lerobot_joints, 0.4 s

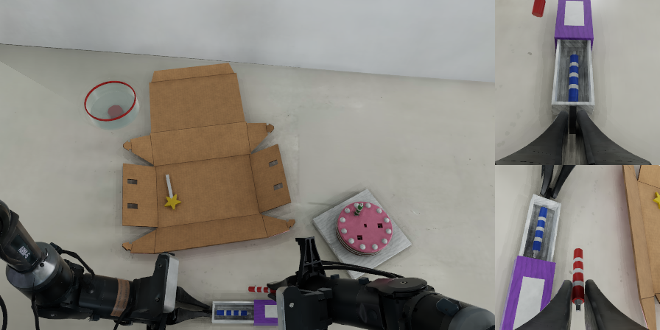R joints 39 84 -22 -71 -23 7, 179 -52 79, 23 64 -73, 89 16 42, 7. L joints -23 112 -12 59 -56 6, 147 68 24, 7 -79 -60, -100 -9 0, 5. Camera 21 -21 713, 51 5 -86, 9 -100 0
{"right_j1.pos": 39.4, "right_j2.pos": 84.1, "right_j3.pos": -21.8, "right_j4.pos": -70.8, "right_j5.pos": -22.8, "right_j6.pos": 6.6, "right_grip.pos": 7, "left_j1.pos": -23.2, "left_j2.pos": 112.2, "left_j3.pos": -12.0, "left_j4.pos": 58.9, "left_j5.pos": -55.8, "left_j6.pos": 6.3, "left_grip.pos": 5}

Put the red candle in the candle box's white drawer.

{"right_j1.pos": 35.6, "right_j2.pos": 95.3, "right_j3.pos": -25.9, "right_j4.pos": -79.0, "right_j5.pos": -38.5, "right_j6.pos": 23.3, "right_grip.pos": 2, "left_j1.pos": -23.2, "left_j2.pos": 112.2, "left_j3.pos": -12.0, "left_j4.pos": 58.9, "left_j5.pos": -55.8, "left_j6.pos": 6.3, "left_grip.pos": 1}
